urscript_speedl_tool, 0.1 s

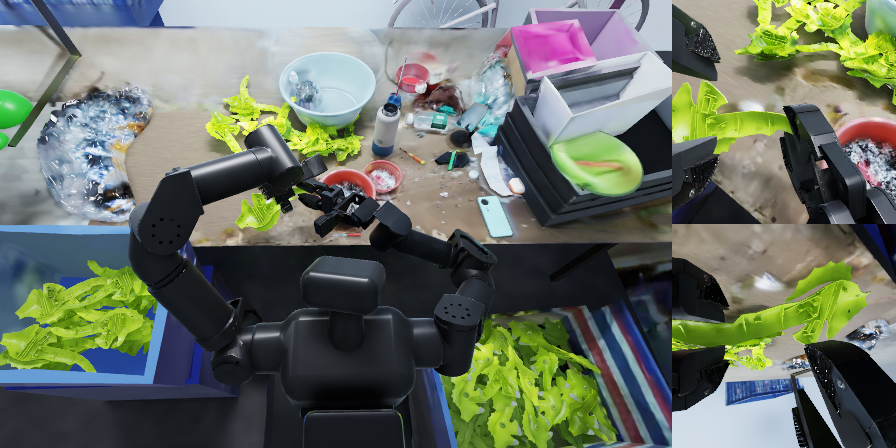R -98 932 651, -78 33 53, -15 -92 36, 26. L -163 875 597, -20 87 44, 50 48 -72, 59. Camera 1073, 2 87 49, 100 -2 0

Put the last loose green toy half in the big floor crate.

speedl(in_tool([-0.017, -0.025, -0.043, -0.02, -0.08, 0.14]), a=5) # right
rq_move(230) # right
speedl(in_tool([-0.040, -0.050, -0.022, 0.00, 0.00, 0.00]), a=5) # left
rq_move(74) # left
